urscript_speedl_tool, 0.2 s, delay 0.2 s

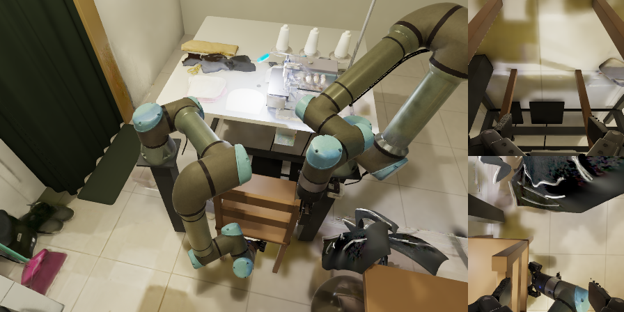R 218 818 432, 0 100 -1, -22 -1 -98, 87. L 84 1309 551, 16 71 68, -97 0 23, 88. Camera 959, 0 78 63, 100 0 0

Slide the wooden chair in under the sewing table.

speedl(in_tool([0.000, 0.000, 0.000, 0.00, 0.00, 0.00]), a=5) # right
rq_move(1) # right
speedl(in_tool([-0.035, 0.008, 0.027, 0.00, 0.00, 0.00]), a=5) # left
rq_move(0) # left
